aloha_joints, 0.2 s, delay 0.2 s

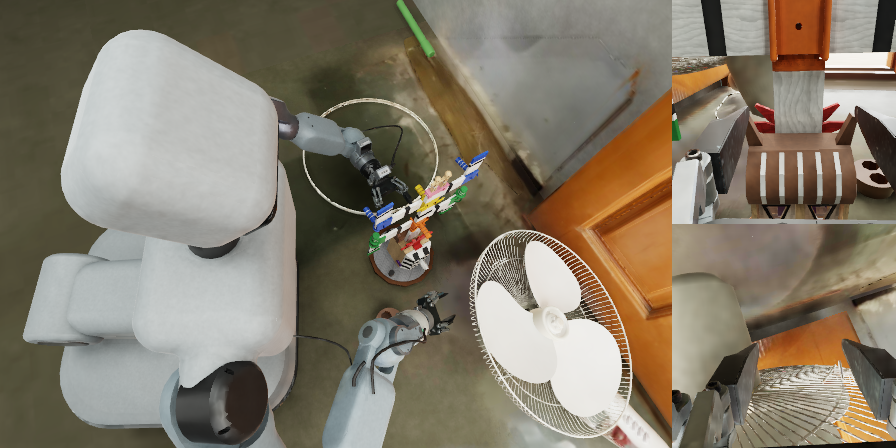R joints 147 -47 137 114 -101 8 -47, 461 -16 281, 70 36 -62, -26 93 24, 57. L joints 68 -48 -15 -55 -58 -42 81, 370 263 259, 48 -87 6, -88 -48 -1, 68. Camera 159 -190 1290, 1 38 -93, 100 -3 0
[1.195, -0.838, -0.263, -0.962, -1.011, -0.733, 1.422, 0.67, 2.557, -0.822, 2.396, 1.991, -1.768, 0.147, -0.823, 0.56]

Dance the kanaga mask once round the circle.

[1.170, -0.862, -0.230, -1.025, -0.943, -0.700, 1.325, 0.59, 2.557, -0.822, 2.396, 1.991, -1.768, 0.147, -0.823, 0.57]
